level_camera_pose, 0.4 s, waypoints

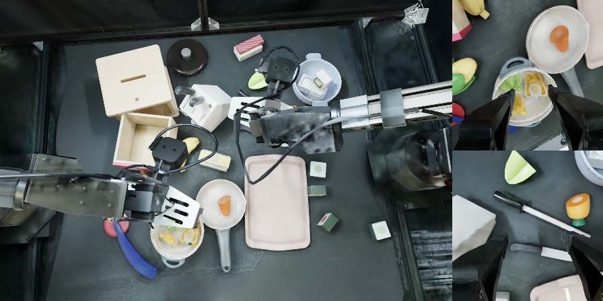R 88 630 253, 6 87 50, 97 6 -22, 60. L -93 600 29, 24 97 2, 92 -22 -32, 38. Camera 714, 1 97 24, 100 -1 0
R522658313506587550597506478060 L477650257524597502592478468038

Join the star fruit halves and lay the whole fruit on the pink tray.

R522656326527589537576504435060 L473655248498600494600502499037
